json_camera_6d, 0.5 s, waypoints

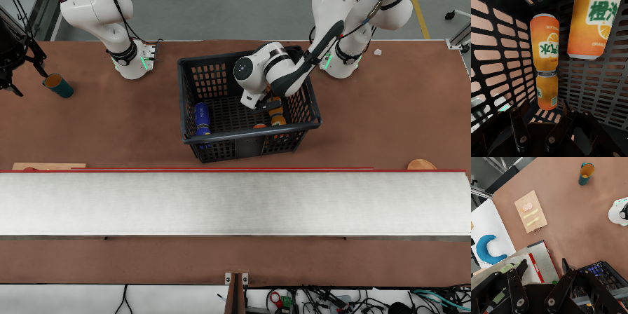R -549 -195 639, -5 54 84, 38 -77 52, 81. L 160 -256 1049, 39 5 92, -90 22 37, 82. Camera 1019, -1 -32 -95
{"right": {"position": [-0.549, -0.195, 0.639], "rotation": [-0.923, -0.347, 0.169, 0.383, -0.766, 0.517], "gripper": 0.081}, "left": {"position": [0.160, -0.256, 1.049], "rotation": [0.182, 0.975, -0.130, -0.905, 0.217, 0.367], "gripper": 0.082}}

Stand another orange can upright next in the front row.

{"right": {"position": [-0.549, -0.195, 0.639], "rotation": [-0.923, -0.347, 0.169, 0.383, -0.766, 0.517], "gripper": 0.080}, "left": {"position": [0.180, -0.245, 1.087], "rotation": [0.181, 0.975, -0.133, -0.906, 0.218, 0.364], "gripper": 0.082}}
